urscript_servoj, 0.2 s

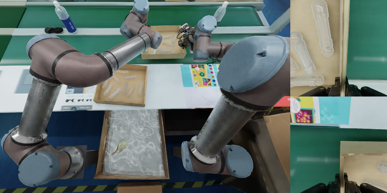R joints 84 -62 104 -157 -86 -6, 704 -316 89, 43 1 -90, -2 100 0, 9. L joints 52 -34 53 -128 -74 -36, 837 -15 90, 43 1 -90, -2 100 0, 9. Camera 69 -8 777, 36 -3 -93, -3 -100 2
servoj([1.4574, -1.0784, 1.8228, -2.7446, -1.5095, -0.1128]) # right
rq_move(230) # right
servoj([0.9031, -0.5969, 0.9170, -2.2334, -1.2985, -0.6290]) # left
rq_move(229) # left

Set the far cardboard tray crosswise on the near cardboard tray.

servoj([1.4738, -1.1554, 1.8283, -2.6790, -1.5183, -0.0966]) # right
rq_move(255) # right
servoj([0.9047, -0.6742, 0.9679, -2.2105, -1.2968, -0.6276]) # left
rq_move(255) # left
